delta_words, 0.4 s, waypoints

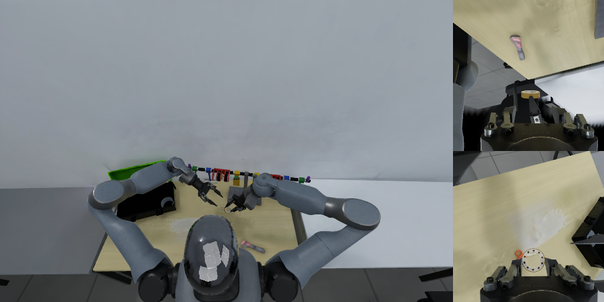R -17 965 458, -55 83 4, -75 -51 41, 34. L -68 929 488, 75 53 -40, 49 -4 87, 56. Camera 1242, -2 74 68, 100 3 0

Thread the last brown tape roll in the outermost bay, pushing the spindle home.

R up 6 away 6 tipleft 1 close 34 L right 0 close 1
